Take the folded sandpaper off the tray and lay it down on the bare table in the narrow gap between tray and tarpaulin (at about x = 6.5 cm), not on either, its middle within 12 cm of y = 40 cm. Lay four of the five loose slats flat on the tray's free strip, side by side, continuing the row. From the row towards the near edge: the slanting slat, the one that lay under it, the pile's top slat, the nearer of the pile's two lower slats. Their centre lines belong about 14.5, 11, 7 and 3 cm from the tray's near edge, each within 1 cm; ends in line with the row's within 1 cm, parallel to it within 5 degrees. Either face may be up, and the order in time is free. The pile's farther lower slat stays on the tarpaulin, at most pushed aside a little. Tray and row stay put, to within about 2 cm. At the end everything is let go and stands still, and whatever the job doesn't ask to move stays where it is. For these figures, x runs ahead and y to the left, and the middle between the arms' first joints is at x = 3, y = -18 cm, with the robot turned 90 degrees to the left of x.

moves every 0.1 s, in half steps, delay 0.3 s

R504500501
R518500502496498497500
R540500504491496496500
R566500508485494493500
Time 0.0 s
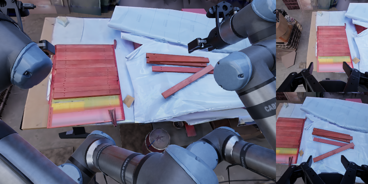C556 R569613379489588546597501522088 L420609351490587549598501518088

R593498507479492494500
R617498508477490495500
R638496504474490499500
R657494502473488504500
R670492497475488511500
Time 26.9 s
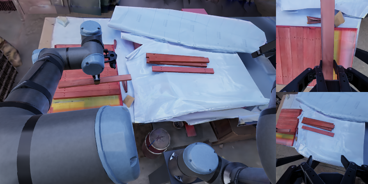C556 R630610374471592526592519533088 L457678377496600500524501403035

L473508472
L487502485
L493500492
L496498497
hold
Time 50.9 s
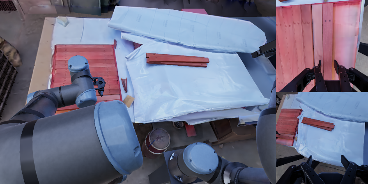C556 R630610374471592526592519533088 L447701361495600505518506402042

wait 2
L501498504
L506492522
L517482546502502498500
L530468580
L548456610503504495500
L569444641504504493500
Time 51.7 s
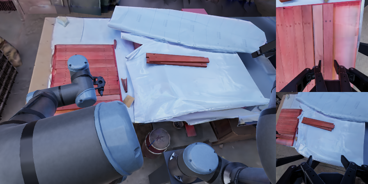C556 R630610374471592526592519533088 L447700362495600506518506402042

L592432666504506491500
L618424686502508490500
L648418699502508488500
L623438654502506492500
L647436655500506490500
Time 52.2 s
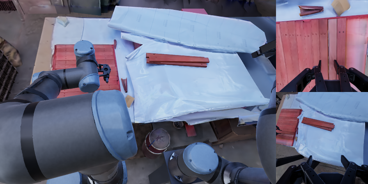C556 R630610374471592526592519533088 L454693380497600508517508402042

L674434655500506490500
L713426661499508487500
L678442625500506490500
L704442620498508489500
L728442609499508487500
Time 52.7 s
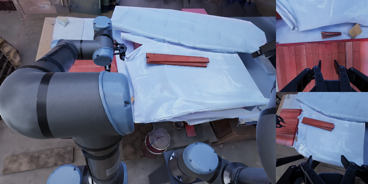C556 R630610374471592526592519533088 L475682406503600509513508401042

L685456582498506491500
L715454576496506489500
L734456563496508489500
L763454551494508489500
L712466534496506491500
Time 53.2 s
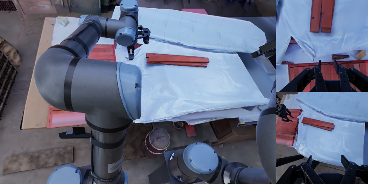C556 R630610374471592526592519533088 L505672424509599509510508401042

L719468519496506491500
L716472504495506493500
L720474493493506492500
L716476482493506492500
L694482473493506492500
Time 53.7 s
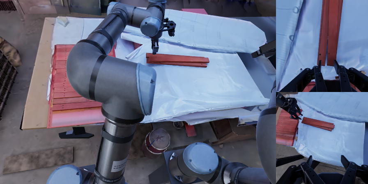C556 R630610374471592526592519533088 L539666432515599506507506400042

L661486472495506495500
L618492476497504495500
L575498481
L543502489
L524504493
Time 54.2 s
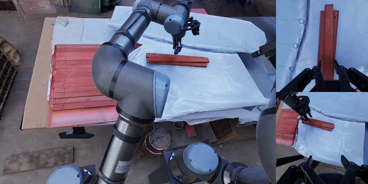C556 R630610374471592526592519533088 L569662430519598504504503400042

L513504497
L507506497
L505506497
L502506498
L500504498
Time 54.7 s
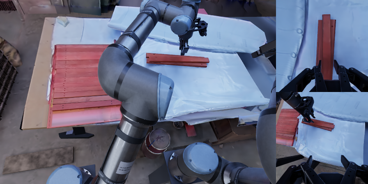C556 R630610374471592526592519533088 L576661428520598503503503400042

hold
hold
hold
hold
L500512500499500506512
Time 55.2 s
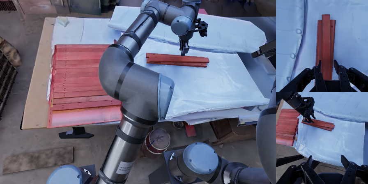C556 R630610374471592526592519533088 L576662428520598503503502400042

L500524500499500512512
L500536502499500516512
L502542502500500520512
L502546502500500520500
L502546502499500522500
L502546502501500516500
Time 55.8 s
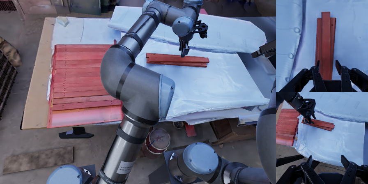C556 R630610374471592526592519533088 L576664428516599502503502400052

L502544502499500512500
L502534502501500506500
L502530502
L502528502
L502526500
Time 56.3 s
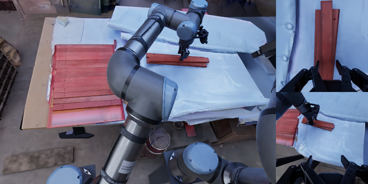C556 R630610374471592526592519533088 L576671428507600502503501400053

L502524500
L502518502
L500514502
L500508502500500500460
L500506502500500500460
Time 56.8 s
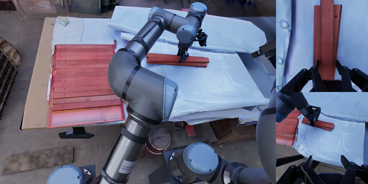C556 R630610374471592526592519533088 L577675428506600502503502400053

L500502502500500500460
hold
L500500502500500500460
L500500502500500500464
L500500502500500500464
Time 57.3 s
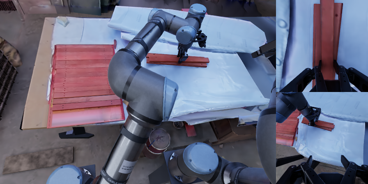C556 R630610374471592526592519533088 L577676428506600502503502400038

L500500500500500500464
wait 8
L500494500
L500488500
L500476500
L500464500
L502454502
L500450500
L500458502
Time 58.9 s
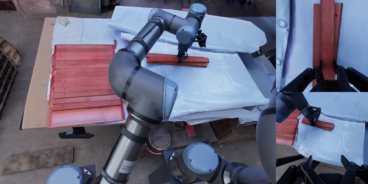C556 R630610374471592526592519533088 L577676428506600501503501400035

L500470500
L502478502
L502486502
L502488502
L502492502
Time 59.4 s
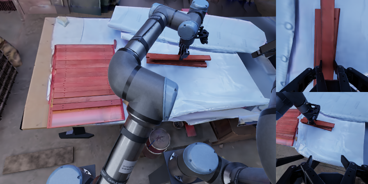C556 R630610374471592526592519533088 L577671428505600501503501400035

L500494500
L500496500
hold
hold
L494498501
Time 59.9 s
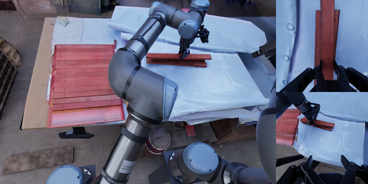C556 R630610374471592526592519533088 L577669428506600502503501400035

L476496505
L451494510502498500490
L417490515
L380488518502496502490
L343486516
L310484509501494504490
L282486499501494504490
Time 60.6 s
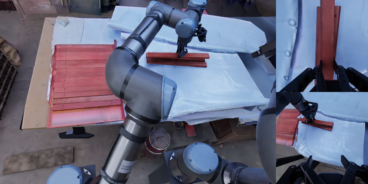C556 R630610374471592526592519533088 L572668429506600502503502400035

L256488484501494506490
L238494465499494506490
L295498465499494504490
L286504447499494504490
L280510427499494504490
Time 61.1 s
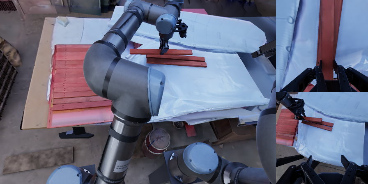C556 R630610374471592526592519533088 L543666430504600503506503400035

L259518401499494506490
L308516413499494504490
L302524391499494504490
L304534371499494504490
L294546342499494506490
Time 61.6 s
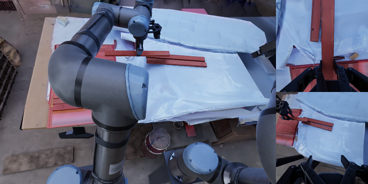C556 R630610374471592526592519533088 L509666422501600503509502400035

L340540368497494504490
L345548351497494504490
L356556339497494504490
L358566319497494504490
L367576305497494504490
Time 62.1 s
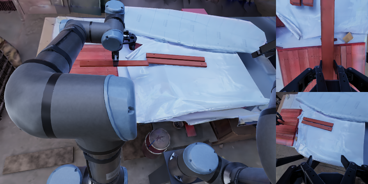C556 R630610374471592526592519533088 L480670403499600502512502401035

L383582300497494504490
L402584306497494504490
L424582318495494503490
L442576339495494503490
L457568362495496503490
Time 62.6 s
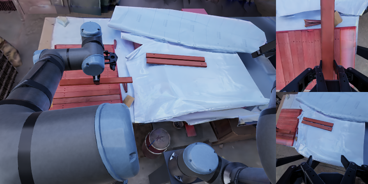C556 R630610374471592526592519533088 L459680377497600501516501401035

L470556390
L480542420
L488528449
L494518470
L497510485
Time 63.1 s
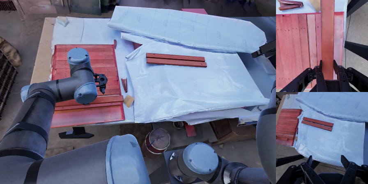C556 R630610374471592526592519533088 L450690353496600499518500402035

L498506491
L499504496
hold
hold
hold
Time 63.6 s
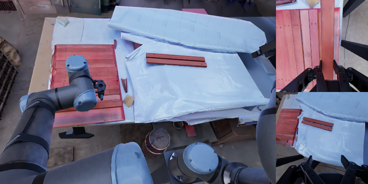C556 R630610374471592526592519533088 L449693349496600499518499402035

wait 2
L500512502
L500524502
L500536500
L500542500
L500540500
L500542500
L500544500
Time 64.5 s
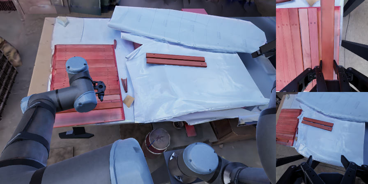C556 R630610374471592526592519533088 L449696348495600498518499402035

L500546500
L500548500
L500544500
L500542500
L500540500
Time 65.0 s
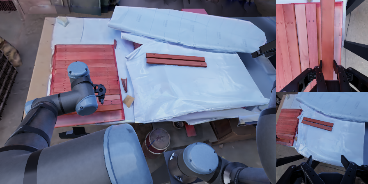C556 R630610374471592526592519533088 L449702348495600498518499402035

L500536500
L500532500
L500524500
L500518500
L500512500506500501514
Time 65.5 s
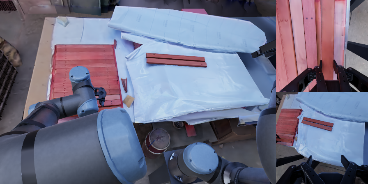C556 R630610374471592526592519533088 L449708348495600498518499402035

L500506500512500502507
L502500502526500503507
L501496504538500506507
L500492508543502507506
L499492512545502507500
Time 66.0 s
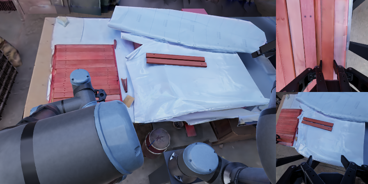C556 R630610374471592526592519533088 L449711348495600500518501402036

L499492516533502507500
L498494520523502505500
L498496518514500503500
L498498518506500501500
L499498512
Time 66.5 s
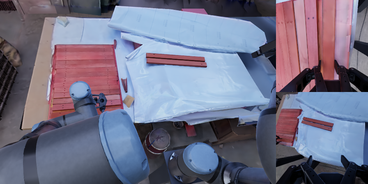C556 R630610374471592526592519533088 L449710350492598520517521404042

L500496508
L501484506496500499500
L499476504488500498500
L500466502482500496500
L500458500477498495500
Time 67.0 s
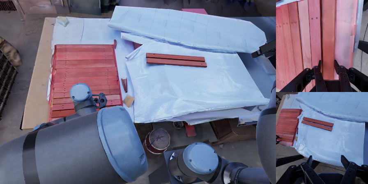C556 R630610374471592526592519533088 L448710352491597524517525405042

L500452500473498494500
L502450498469498493500
L502460498477498495500
L502470498482500496500
L502482500490500498500
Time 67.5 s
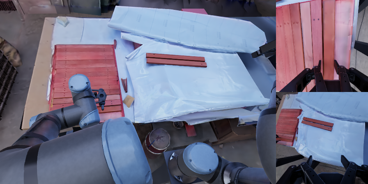C556 R630610374471592526592519533088 L448705352493599514518515403042

L500490500
L500494500
L500496500
hold
hold
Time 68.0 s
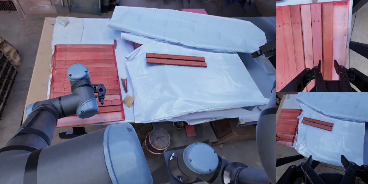C556 R630610374471592526592519533088 L448701352494600506518506402042

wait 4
L501498506
L506490522
L515480546502502498500
L525466577503504496500
L541454609503506495500
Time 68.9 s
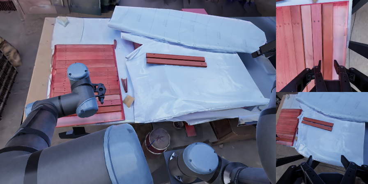C556 R630610374471592526592519533088 L448701352494600505518506402042

L559440639502508492500
L580430666502508490500
L606422686502510490500
L634416702502512488500
L612436656502510490500
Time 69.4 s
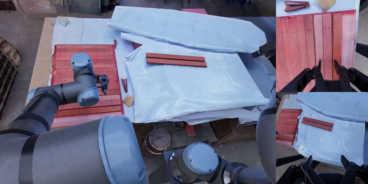C556 R630610374471592526592519533088 L452695365496600507516508402042

L636434659500510490500
L663434661501510488500
L699430670499512487500
L666446635500510490500
L693446630498510489500
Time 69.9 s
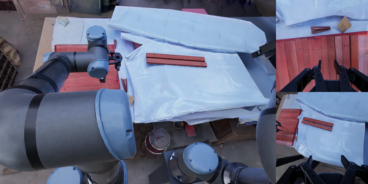C556 R630610374471592526592519533088 L469684391502600509511508401042

L715448623498510489500
L677460592498508491500
L704460588496510489500
L727462576496510489500
L756464568494512489500
